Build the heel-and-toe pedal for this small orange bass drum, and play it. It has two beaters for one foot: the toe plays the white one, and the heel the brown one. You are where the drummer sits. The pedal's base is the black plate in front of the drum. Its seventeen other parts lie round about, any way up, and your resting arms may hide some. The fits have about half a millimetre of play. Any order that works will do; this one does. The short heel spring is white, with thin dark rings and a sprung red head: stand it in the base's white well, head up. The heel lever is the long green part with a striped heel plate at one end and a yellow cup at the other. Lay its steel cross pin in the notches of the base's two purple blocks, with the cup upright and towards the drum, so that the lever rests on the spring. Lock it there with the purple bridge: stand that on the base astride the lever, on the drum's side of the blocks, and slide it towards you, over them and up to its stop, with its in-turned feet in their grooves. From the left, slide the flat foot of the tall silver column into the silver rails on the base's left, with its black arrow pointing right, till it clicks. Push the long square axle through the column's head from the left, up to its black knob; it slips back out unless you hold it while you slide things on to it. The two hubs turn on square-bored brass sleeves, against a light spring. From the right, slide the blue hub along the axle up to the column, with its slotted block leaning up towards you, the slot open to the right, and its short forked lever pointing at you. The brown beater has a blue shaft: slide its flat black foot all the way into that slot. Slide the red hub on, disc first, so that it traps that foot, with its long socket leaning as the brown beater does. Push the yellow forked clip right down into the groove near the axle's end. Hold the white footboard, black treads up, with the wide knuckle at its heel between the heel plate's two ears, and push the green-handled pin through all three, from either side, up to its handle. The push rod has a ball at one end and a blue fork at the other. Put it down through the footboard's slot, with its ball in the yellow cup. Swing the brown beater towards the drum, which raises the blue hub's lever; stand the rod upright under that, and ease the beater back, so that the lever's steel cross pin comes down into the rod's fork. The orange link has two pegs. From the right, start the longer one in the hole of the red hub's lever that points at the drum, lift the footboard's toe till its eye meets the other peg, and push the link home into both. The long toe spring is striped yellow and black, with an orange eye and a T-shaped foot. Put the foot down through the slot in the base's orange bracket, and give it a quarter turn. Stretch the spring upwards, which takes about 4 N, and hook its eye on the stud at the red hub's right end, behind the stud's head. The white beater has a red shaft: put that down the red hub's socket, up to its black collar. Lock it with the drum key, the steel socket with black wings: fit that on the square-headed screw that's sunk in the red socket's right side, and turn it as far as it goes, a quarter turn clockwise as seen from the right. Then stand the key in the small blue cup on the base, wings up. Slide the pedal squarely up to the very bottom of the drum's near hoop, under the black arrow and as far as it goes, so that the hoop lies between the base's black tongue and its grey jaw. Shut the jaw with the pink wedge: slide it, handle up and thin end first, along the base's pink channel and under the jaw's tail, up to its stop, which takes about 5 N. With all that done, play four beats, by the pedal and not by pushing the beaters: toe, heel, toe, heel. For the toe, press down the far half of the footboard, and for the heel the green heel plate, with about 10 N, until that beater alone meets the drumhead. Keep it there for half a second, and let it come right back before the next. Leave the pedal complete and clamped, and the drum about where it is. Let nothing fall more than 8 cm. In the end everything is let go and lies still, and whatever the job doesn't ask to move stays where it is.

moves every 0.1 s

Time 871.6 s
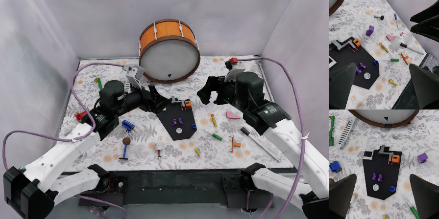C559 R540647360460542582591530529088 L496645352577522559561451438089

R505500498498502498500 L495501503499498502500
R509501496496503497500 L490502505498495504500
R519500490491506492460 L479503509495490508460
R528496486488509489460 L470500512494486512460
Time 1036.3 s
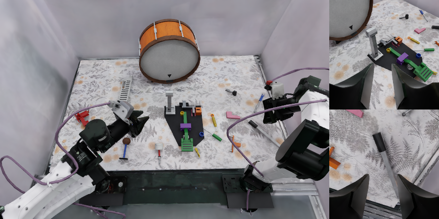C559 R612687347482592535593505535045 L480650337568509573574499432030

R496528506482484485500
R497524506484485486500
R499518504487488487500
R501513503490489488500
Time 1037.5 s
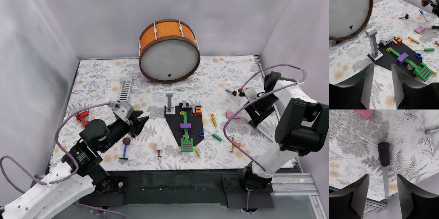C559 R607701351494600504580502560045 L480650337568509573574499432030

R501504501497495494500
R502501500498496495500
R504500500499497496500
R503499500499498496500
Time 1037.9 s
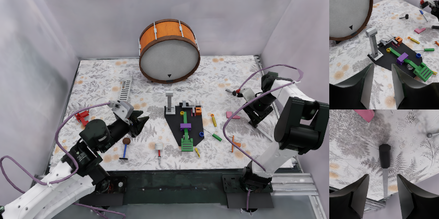C559 R606702351496600502579502562045 L480650337568509573574499432030

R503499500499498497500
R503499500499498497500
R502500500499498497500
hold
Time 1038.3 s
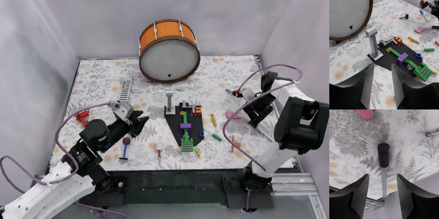C559 R607701352498600502578501563045 L480650337568509573574499432030

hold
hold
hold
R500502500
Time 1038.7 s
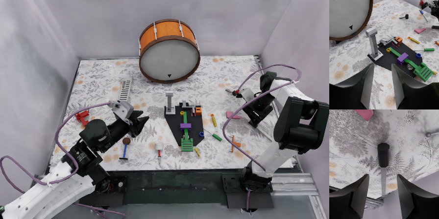C559 R607702352499600501577500563045 L480650337568509573574499432030

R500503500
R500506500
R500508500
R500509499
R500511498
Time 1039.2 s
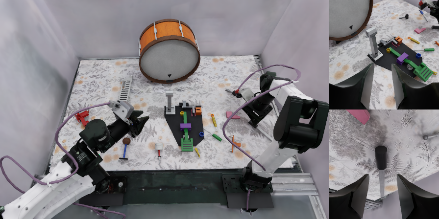C559 R607703353499600502577499563045 L480650337568509573574499432030

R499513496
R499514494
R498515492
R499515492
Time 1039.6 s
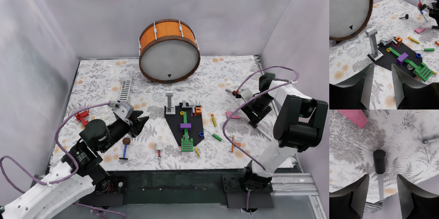C559 R607705353499600503577499563045 L480650337568509573574499432030

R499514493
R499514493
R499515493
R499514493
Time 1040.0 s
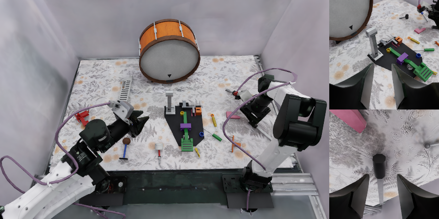C559 R607707353499600503577499563045 L480650337568509573574499432030

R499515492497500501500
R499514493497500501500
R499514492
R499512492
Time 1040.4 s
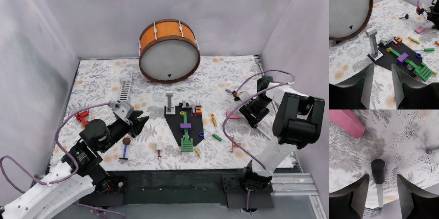C559 R608710354499600502577499564045 L480650337568509573574499432030

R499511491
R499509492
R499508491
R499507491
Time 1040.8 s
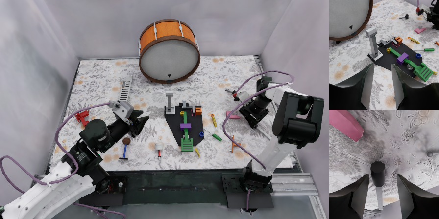C559 R608711354499600502577499564045 L480650337568509573574499432030

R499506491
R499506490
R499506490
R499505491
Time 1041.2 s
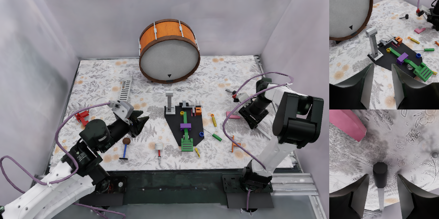C559 R607712353499600501577500564045 L480650337568509573574499432030

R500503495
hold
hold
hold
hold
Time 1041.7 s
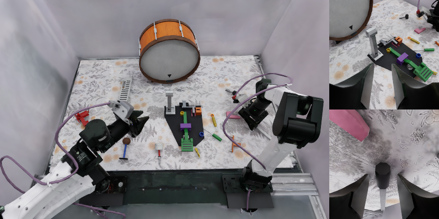C559 R607713352499600500577501564045 L480650337568509573574499432030

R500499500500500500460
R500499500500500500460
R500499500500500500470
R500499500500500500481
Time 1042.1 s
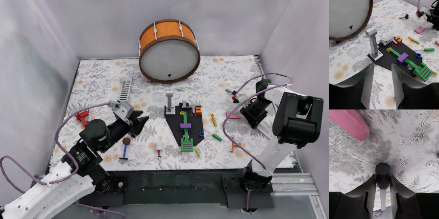C559 R607713351499600500577501564020 L480650337568509573574499432030

R500499500500500500481
R500500500500500500481
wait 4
R500495500 L494499506499498501500
R500491500 L489498511497496502500
R499481501 L476499520495491505500
R498471502 L469501524493488508500
R499469504 L473506518493491508500
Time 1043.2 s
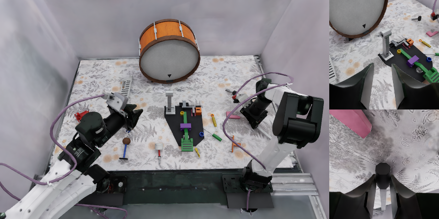C559 R607712351498600498577502564020 L474648343560512579580498440030

R496463515506498498490 L471509516491492509500
R492460522509497498490 L468511514490491510500
R489461524509496497490 L468510513491491510500
R483460530511495497490 L469509510491492509500
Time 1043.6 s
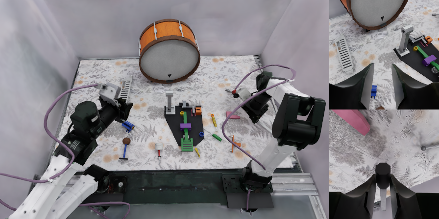C559 R606705355499600502575499566020 L463647350547521586588500452030

R480461532512495497490 L469511507491493508500
R478460534513495497490 L465510508490492508500
R484465527512497497490 L474508504492494506500
R483463527513498498490 L475508502491495506500
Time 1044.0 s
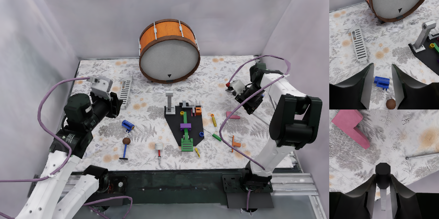C559 R599698365500599511569492572020 L452648354535531589593502463030

R481461527514498498490 L473508500491494505500
R476456532516497498490 L465506501490492505500
R480460528514498498490 L474506500491494504500
R477461527515498499490 L474507497490495503500
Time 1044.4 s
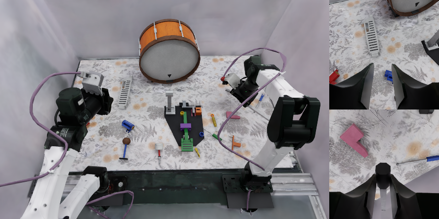C559 R593691372500598520565485575020 L443648356524538589596503473030

R476462527515498499490 L473508494490494503500
R470460530517497499490 L464506494489491502500
R476463527516498500490 L475506494491494502500
R473466529518498501490 L477506492491495501500
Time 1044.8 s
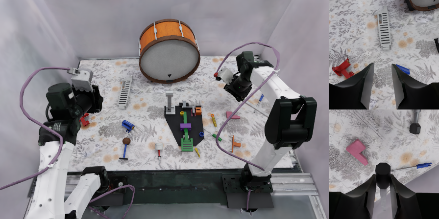C559 R585687377500596526560479577020 L433648356513545588599503484030

R472470531519498502490 L478507490490496500500
R464469537522497502490 L470506488489493500500
R468470533520497502490 L478504490492495500500
R466469534521498503490 L484505489493497499500
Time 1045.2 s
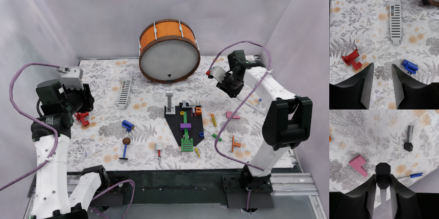C559 R576686382497594535556473578020 L424648355505552586600502493030

R466469534522498504490 L487506488492498499500
R459468536523497505490 L482505488492496498500
R465470531521498505490 L487503490494497499500
R463470529520498506490 L493505491495499499500
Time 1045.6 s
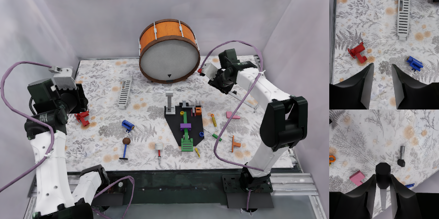C559 R566683388493589545552465578020 L418648353500556583600501500030

R462470528520498506490 L498505492496501499500
R455470528521497507490 L497504493496501499500
R462472524519497507490 L497503494497501499500
R460472523518497508490 L500503495497501499500
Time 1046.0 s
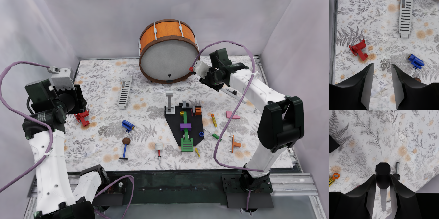C559 R555680392487583554549458577020 L416648352499558582600500501030

R460472521518498508490 L502503495498502499500
R453471521519497509490 L502503496498502499500
R459473518517497509490 L502503497
R458473516517497510490 L502503497
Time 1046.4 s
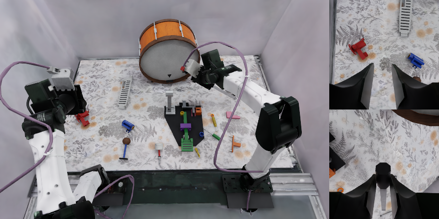C559 R544678395480577560546453575020 L417649351499558581600500501030

R459473515517498510490 L502502497
R452471514518497511490 L501501498
R457471513516497510490
R456470512516497512490
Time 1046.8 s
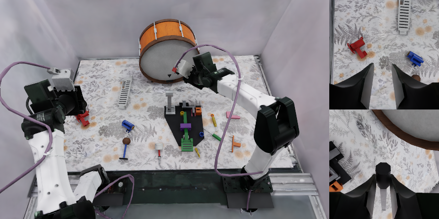C559 R533675395473571565544449574020 L417649351501559581600499500030

R458469511516498512490
R452468509517497514490
R457471508515497512490
R456470506514497513490
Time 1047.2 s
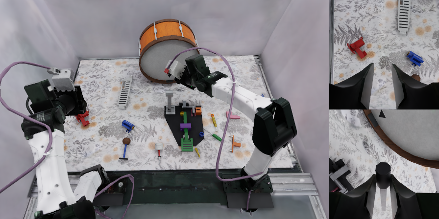C559 R522672395465564569543446572020 L417649351501559581600499499030

R456468505514498514490
R451466503515497515490
R458469503514497513490
R457470501513497514490
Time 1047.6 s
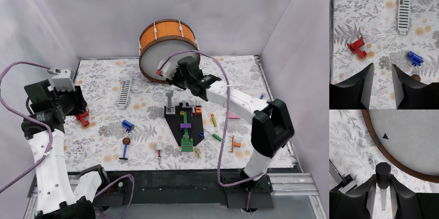C559 R512668393458557571543444571020 L417649351501559581600499499030

R458469500513497515490
R453468497513497516490
R459470498512497515490
R458468495512497516490
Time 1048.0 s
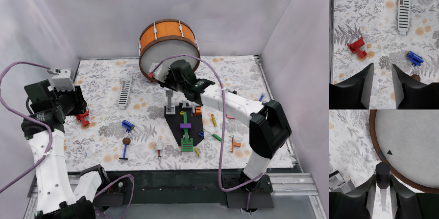C559 R501665391450550571543443570020 L417649351501559581600499499030

R459466494512497517490
R455463490513496518490
R461465493511497516490
R460466490511496517490
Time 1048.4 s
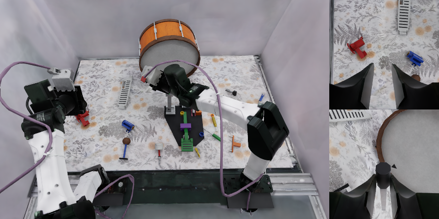C559 R490662386442541571543442569020 L417649351501559581600499499030

R460466489511496518490
R456464485511496520490
R463467488510496518490
R462470485510496519490
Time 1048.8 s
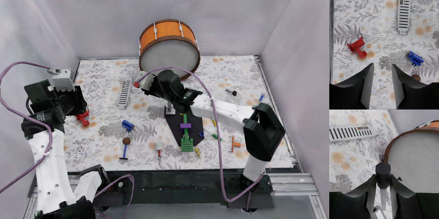C559 R481659381436534569544442569020 L417649351501559581600499499030

R463475484509496520490
R458478480509495521490
R464477483508496519490
R465476481509496520490
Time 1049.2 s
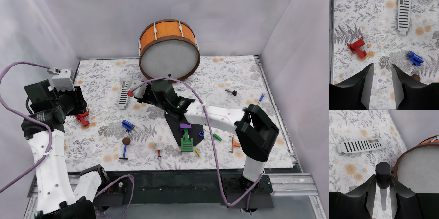C559 R471662374429526565544444570020 L417649351501559581600499499030

R467474479509496522490
R464475475509495524490
R469475478508495521490
R470474474507495522490
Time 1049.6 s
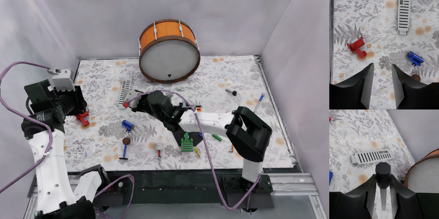C559 R463664368424518562544445571020 L417649351501559581600499499030

R474471474507495523490
R474471472507495524490
R477472475506495522490
R481472478505496521490
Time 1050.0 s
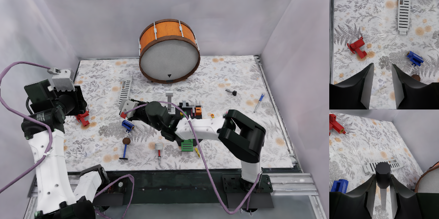C559 R456666359418509557545447572020 L417649351501559581600499499030

R486470483505497520490
R488468485505498519490
R489469485504498518490
R490471486503498517490
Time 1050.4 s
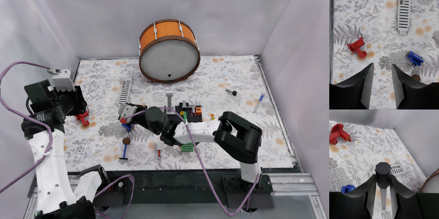C559 R454666355417503555546449572020 L417649351501559581600499499030

R491473487503498516490
R493474490503499515490
R494475490503499514490
R494475489502499514490
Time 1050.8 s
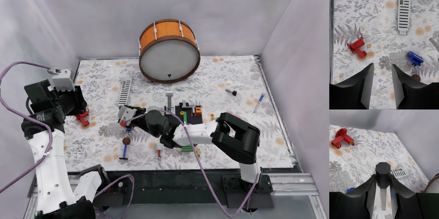C559 R452666353416500554547450573020 L417649351501559581600499499030

R494474489502499514490
R494474491502499514490
R495474493502499513490
R497475495502499512490
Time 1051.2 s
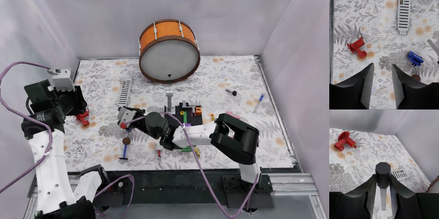C559 R452666351415498553547451573020 L417649351501559581600499499030

R497476496502500511490
R497475496502500511490
R497475496502500512490
R497476496502499511490
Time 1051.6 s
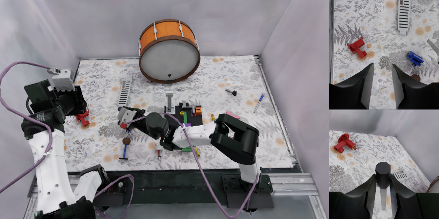C559 R451665351416496554548451573020 L417649351501559581600499499030

R498479497502499509490
R499484499502500507490
R499490500501500504490
R499494500
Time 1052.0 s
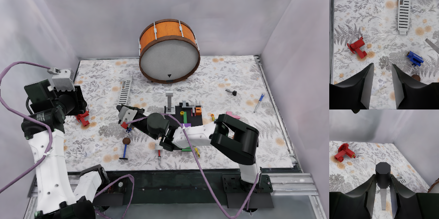C559 R451660350416489553552454572020 L417649351501559581600499499030

R499498500
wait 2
L503503503498500497500
L505505506495500494500
L511511509492499488500
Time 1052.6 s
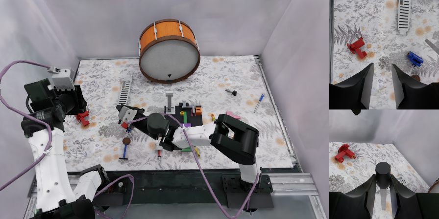C559 R451660350416488553552455572020 L417649352501560580600498500030

L518515510489499482500
L525522508486498477500
L530524507484498474500
L534520505484498474500
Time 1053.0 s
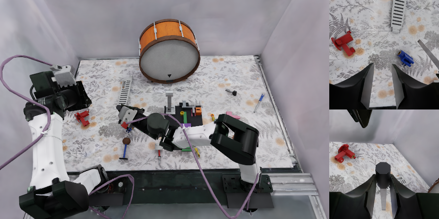C559 R451660350416488553552455572020 L418655356507568573599484505030

L535519504483498474500
L536519502482497474500
L537519501481496474500
L537518499480495474500
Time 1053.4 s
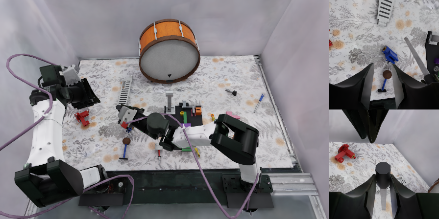C559 R451660350416488553552454572020 L426662360520577561592464515030

L537517499480495474500
L536517498479494475500
L537516497478494476500
L537515496477493477500
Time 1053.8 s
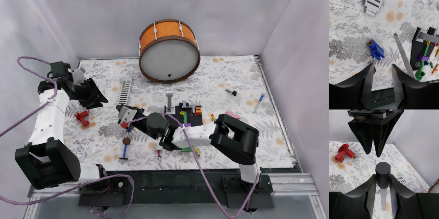C559 R451660350416489553552454572020 L432668363531582548582451529030

L537514495476493478500
L536513494475492478500
L536513493475492479500
L535512492475491480500
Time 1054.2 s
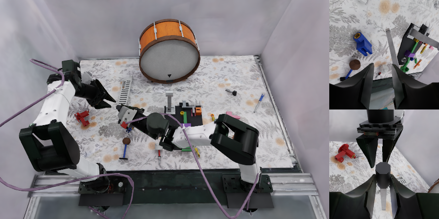C559 R451660350416489553552454572020 L439673365541585535571447546030

L534510491476492482500
L529506490479494485500
L526504490481495487500
L523502489483495488500
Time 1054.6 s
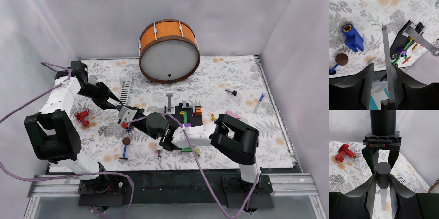C559 R451660350416489553552454572020 L444677366547585525562449559030

L522502489484496489500
L522502488484496489500
L520501489486498490500
L520501488486498491500
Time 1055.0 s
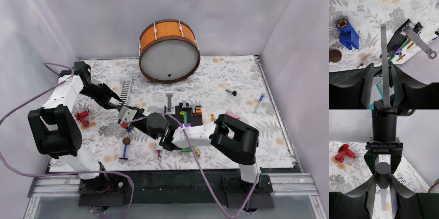C559 R451660350416489553552454572020 L447679366550585520557451566030

L520501488486498491500
L519499488488498492500
L517498487489499493500
L514496487491500494500
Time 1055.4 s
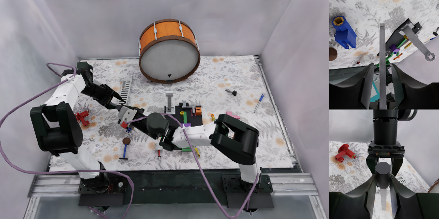C559 R451660350416489553552454572020 L448680366551584517554453570030

L513496487492501494500
L512496487493501494500
L512496487493501494500
L511497488494501495500
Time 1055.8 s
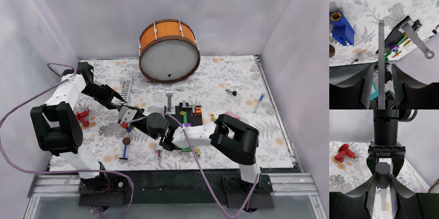C559 R451660350416489553552454572020 L450679365554583514553454571030

L508498491495501497500
L504499494497500498500
L501501497
hold
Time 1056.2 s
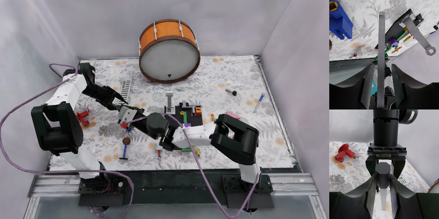C559 R451660350416489553552454572020 L452678363556582511552455573030

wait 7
L500501499
hold
hold
hold
L500502500
L501502500499500500500
L503505501
L504506502
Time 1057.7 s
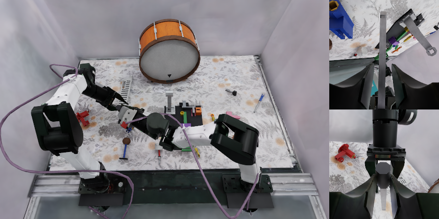C559 R451660350416489553552454572020 L452679363556582511551455573030

L504507502
L505508502
L505509503
L505509503
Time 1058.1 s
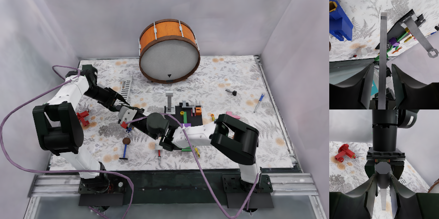C559 R451660350416489553552454572020 L454681363556582510552456573030

L505509503
L505509504
L504509504501500501500
L504509504
